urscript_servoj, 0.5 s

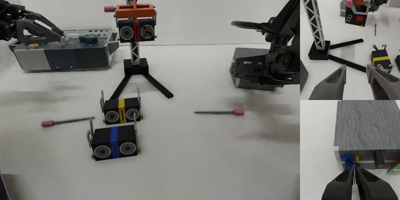R joints 14 24 66 26 -56 0, 333 -277 57, 80 -15 -58, -19 -98 -1, 0. L joints 23 17 35 114 -81 -37, 332 233 177, 15 -92 -36, -99 -16 0, 29. Camera -108 0 315, 79 2 -61, 1 -100 -2
servoj([0.2443, 0.4258, 1.1604, 0.4597, -0.9859, -0.0015]) # right
rq_move(255) # right
servoj([0.4033, 0.2980, 0.6181, 1.9930, -1.4200, -0.6484]) # left
rq_move(145) # left

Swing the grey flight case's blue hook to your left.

servoj([0.2622, 0.3222, 1.2127, 0.4874, -0.9222, -0.0277]) # right
rq_move(142) # left
